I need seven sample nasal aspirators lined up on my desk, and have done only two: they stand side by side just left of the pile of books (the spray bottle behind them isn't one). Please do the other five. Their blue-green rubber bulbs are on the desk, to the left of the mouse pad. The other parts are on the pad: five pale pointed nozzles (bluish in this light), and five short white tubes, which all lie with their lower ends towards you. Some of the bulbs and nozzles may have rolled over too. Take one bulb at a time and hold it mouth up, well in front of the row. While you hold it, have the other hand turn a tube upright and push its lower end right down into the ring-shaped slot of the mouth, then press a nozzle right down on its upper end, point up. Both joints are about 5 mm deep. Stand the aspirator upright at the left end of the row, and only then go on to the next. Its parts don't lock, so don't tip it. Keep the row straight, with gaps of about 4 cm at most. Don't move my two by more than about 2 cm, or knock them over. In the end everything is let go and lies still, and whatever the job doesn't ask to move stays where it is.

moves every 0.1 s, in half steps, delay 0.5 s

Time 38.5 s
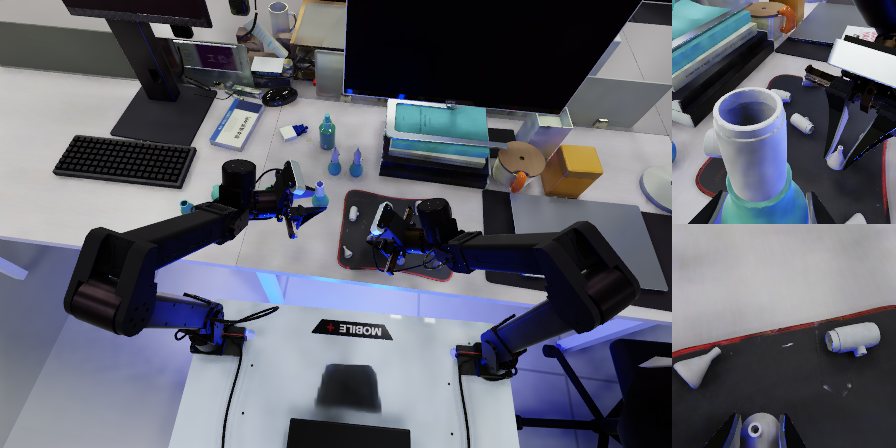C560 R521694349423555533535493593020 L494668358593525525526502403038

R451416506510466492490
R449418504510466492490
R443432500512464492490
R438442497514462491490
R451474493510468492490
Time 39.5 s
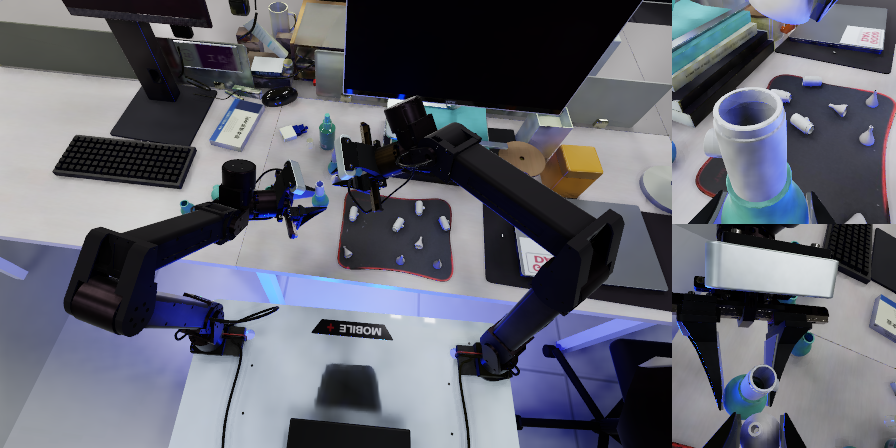C560 R499648358418557507485467593020 L494668358593525525526502403038

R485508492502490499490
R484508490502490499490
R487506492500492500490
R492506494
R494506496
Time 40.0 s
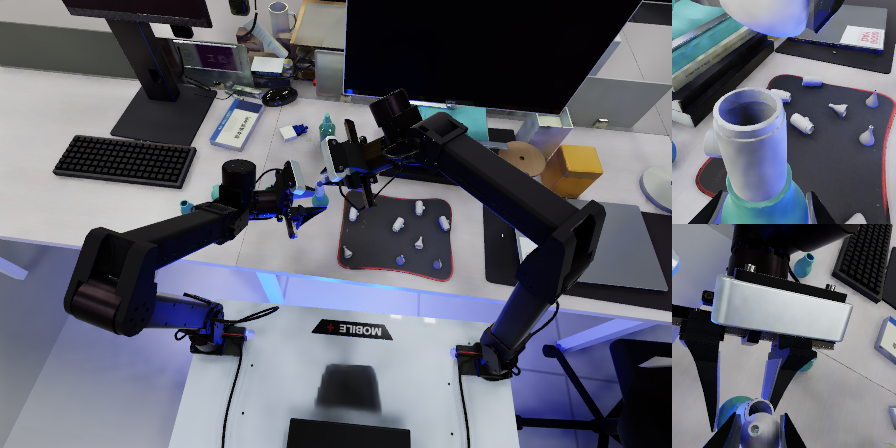C560 R494648357419559502476463590020 L494668358593525525526502403038

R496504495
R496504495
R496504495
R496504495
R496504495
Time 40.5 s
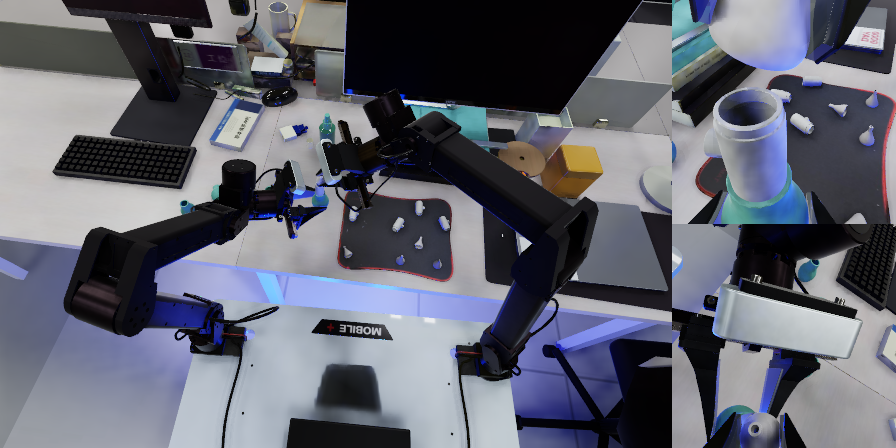C560 R492648357420560500472462588020 L494668358593525525526502403038

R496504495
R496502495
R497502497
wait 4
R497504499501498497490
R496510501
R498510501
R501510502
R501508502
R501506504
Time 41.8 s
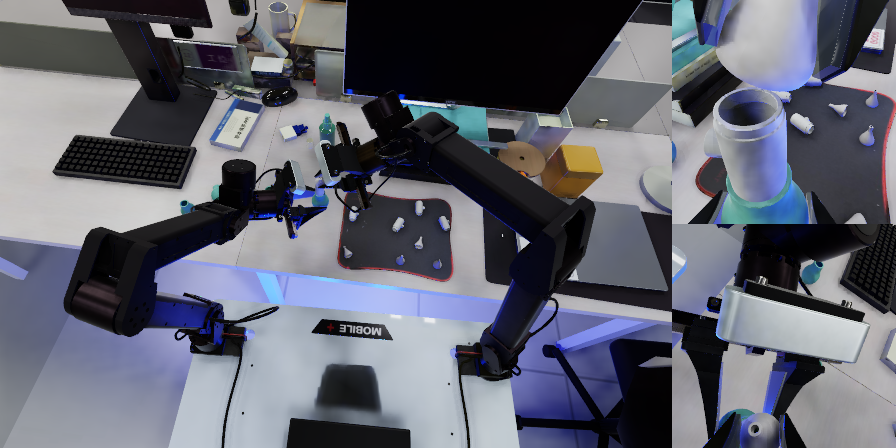C560 R491649356420559499471463588020 L494668358593525525526502403038

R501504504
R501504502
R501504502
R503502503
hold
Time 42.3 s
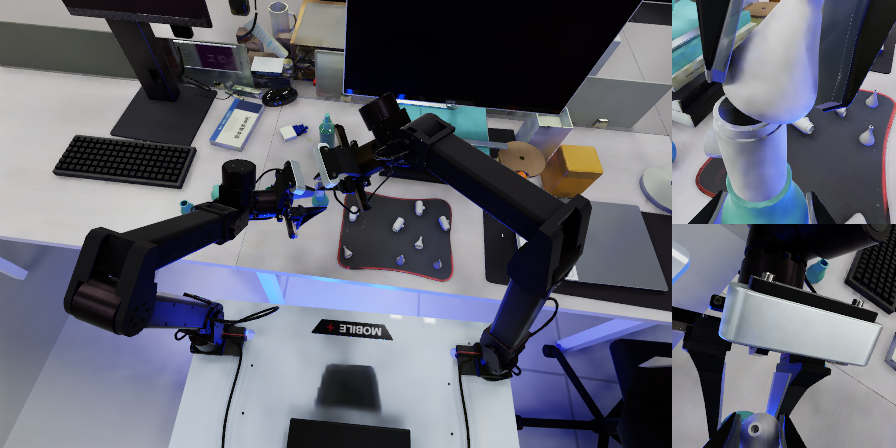C560 R491651356420560498470463588020 L494668358593525525526502403038

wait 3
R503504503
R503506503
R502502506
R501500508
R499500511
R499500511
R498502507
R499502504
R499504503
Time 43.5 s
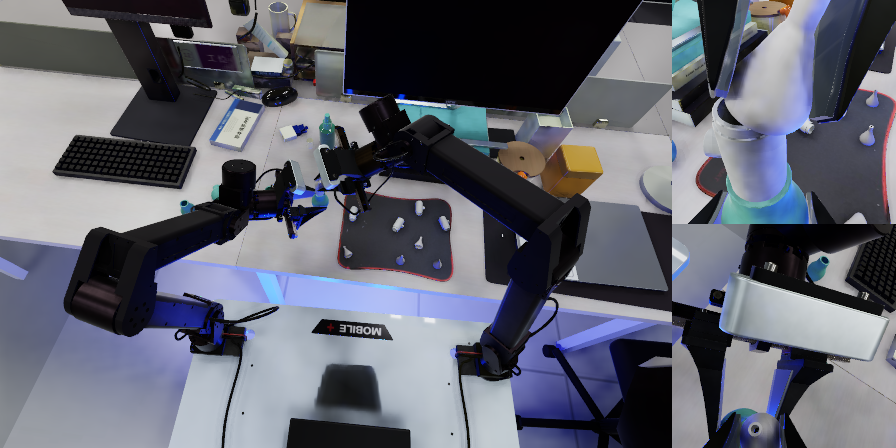C560 R491652356420560498470463588020 L494668358593525525526502403038

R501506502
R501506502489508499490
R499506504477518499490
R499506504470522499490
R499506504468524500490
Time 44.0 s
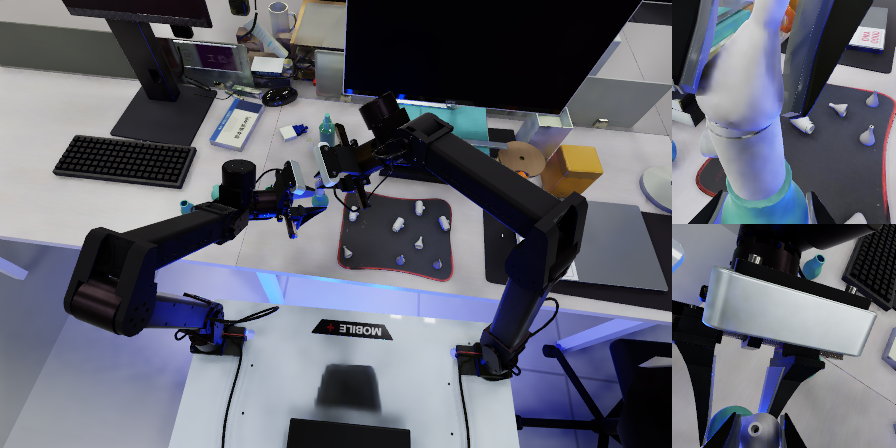C560 R491652358420560499470462588020 L494668358593525525526502403038

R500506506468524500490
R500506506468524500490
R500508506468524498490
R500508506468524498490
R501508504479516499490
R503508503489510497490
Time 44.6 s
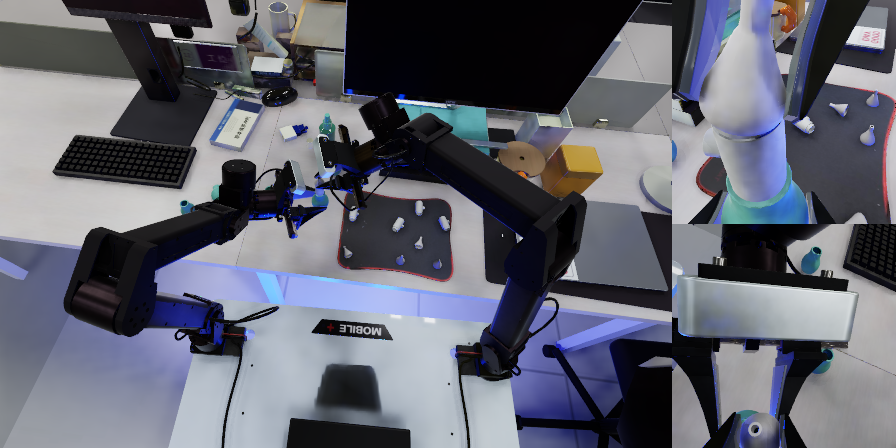C560 R491652358420560499482478596020 L494668358593525526526502403038

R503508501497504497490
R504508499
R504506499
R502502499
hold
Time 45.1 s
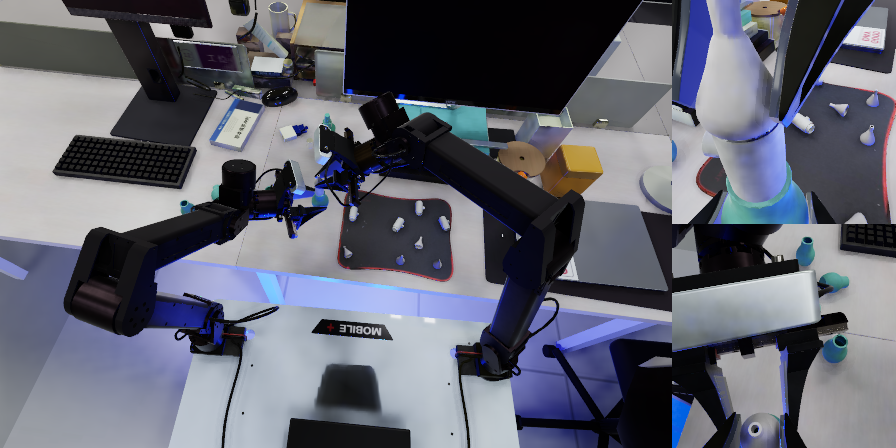C560 R491653358420559498496497600020 L494668358593525526526502403038

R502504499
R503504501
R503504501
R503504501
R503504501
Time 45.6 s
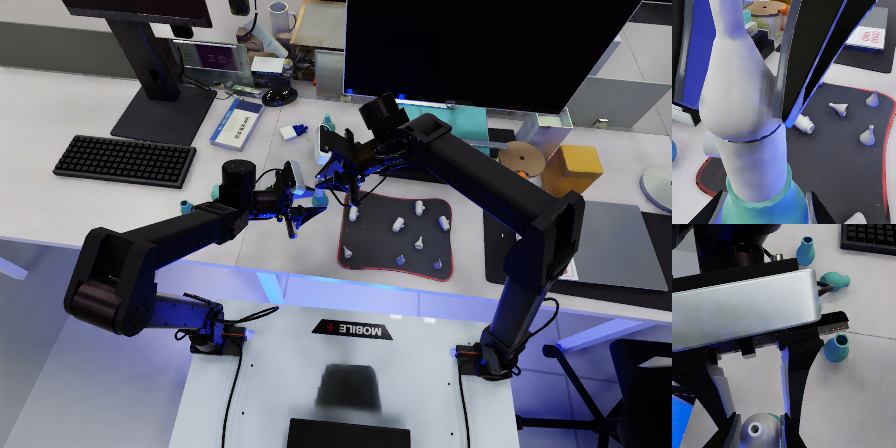C560 R491653358420559498496498600020 L494668358593525525526502403038

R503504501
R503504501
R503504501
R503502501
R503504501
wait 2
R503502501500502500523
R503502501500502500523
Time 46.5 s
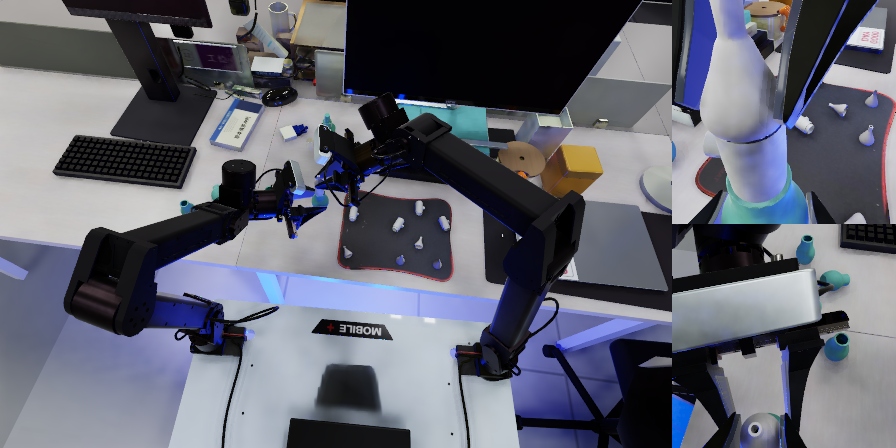C560 R491653358420560499497498600020 L494668358593525525526502403038

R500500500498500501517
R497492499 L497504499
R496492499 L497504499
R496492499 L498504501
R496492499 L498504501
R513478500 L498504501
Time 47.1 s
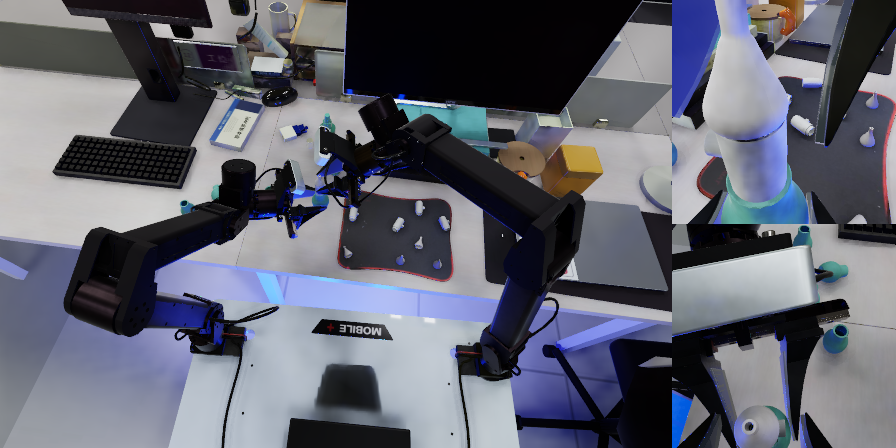C560 R492654358421562500499499600040 L494667358594525525525503403038

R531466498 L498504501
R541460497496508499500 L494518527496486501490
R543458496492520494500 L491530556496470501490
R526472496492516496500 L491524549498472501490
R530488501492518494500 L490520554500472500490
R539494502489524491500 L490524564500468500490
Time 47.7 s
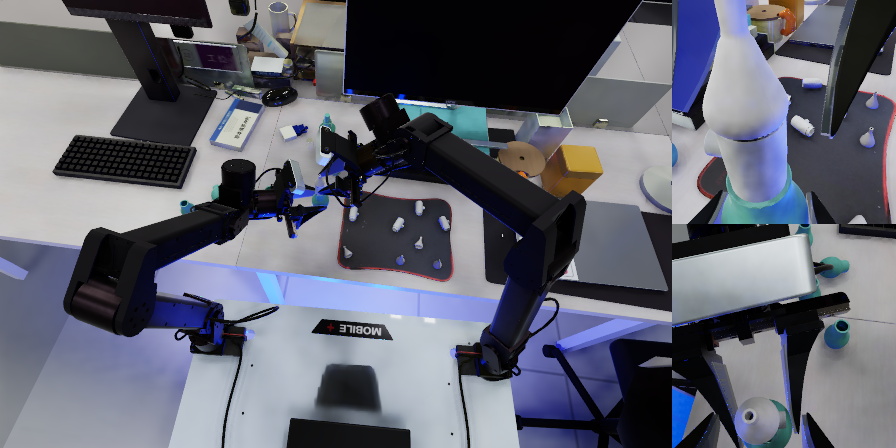C560 R494654358422563500500500600041 L494667358594524525525503403038

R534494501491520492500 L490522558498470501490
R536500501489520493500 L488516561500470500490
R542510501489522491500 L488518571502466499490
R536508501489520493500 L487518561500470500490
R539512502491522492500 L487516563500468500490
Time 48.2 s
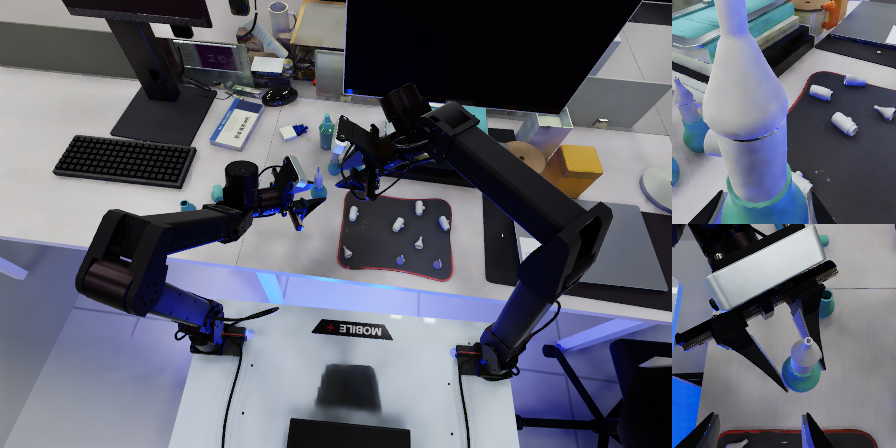C560 R503649358427568507514505599041 L492673369588526541542502409038

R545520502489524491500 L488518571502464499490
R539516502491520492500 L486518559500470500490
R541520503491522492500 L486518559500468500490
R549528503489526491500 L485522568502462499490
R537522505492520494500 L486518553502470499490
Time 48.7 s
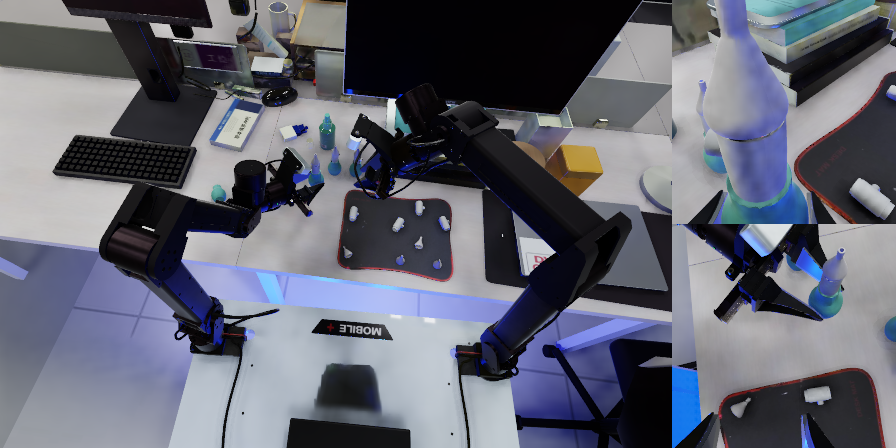C560 R513651358436576514533510594041 L490678383576527559561501421038

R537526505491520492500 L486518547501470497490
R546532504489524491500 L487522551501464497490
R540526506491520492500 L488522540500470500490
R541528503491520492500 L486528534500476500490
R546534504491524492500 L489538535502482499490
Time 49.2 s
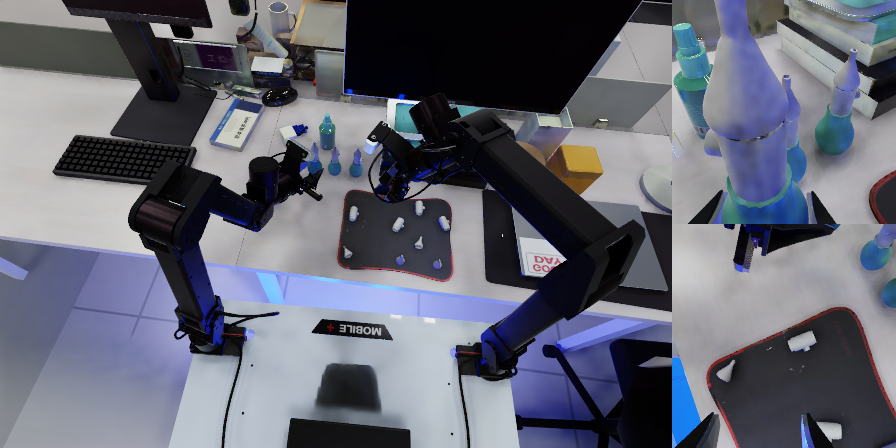C560 R525657358448583519552513585041 L488684397559528575578502438038

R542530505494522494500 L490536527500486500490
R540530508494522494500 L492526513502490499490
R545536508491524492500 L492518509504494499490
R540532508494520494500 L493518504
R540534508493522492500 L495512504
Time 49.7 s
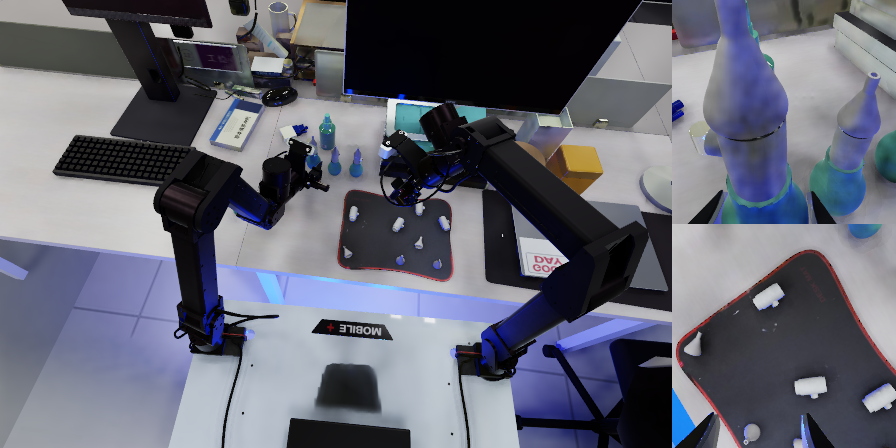C560 R536665358460590520567514573041 L487691406544528585589502454038

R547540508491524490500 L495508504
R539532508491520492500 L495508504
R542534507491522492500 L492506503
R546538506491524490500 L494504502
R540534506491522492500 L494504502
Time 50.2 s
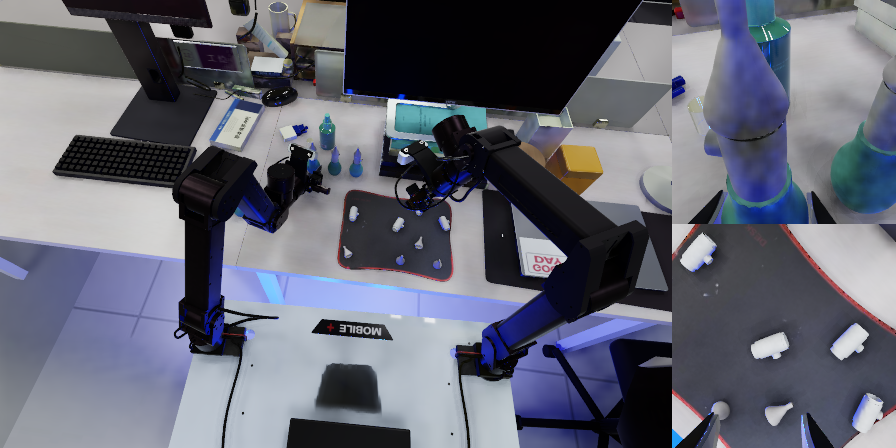C560 R548673359473594519581511558041 L486698409541528587590502457038

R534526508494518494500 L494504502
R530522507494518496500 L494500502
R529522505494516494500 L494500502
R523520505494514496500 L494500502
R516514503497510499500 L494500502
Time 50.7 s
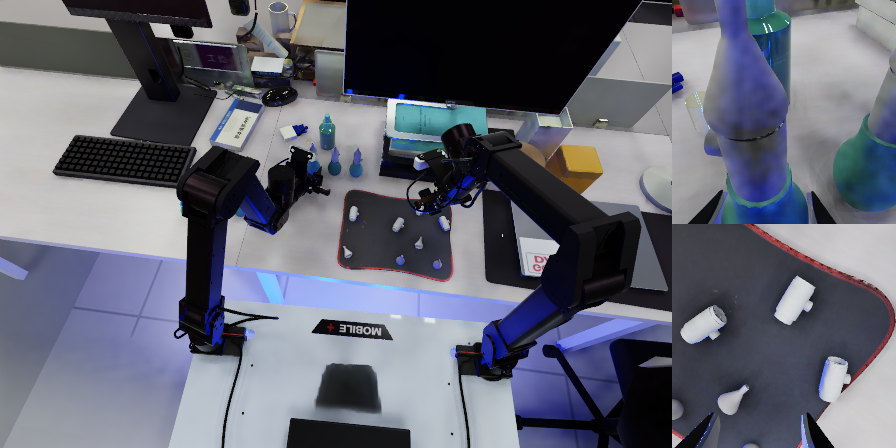C560 R559682359486598515591507541041 L486699409541528587590502457038

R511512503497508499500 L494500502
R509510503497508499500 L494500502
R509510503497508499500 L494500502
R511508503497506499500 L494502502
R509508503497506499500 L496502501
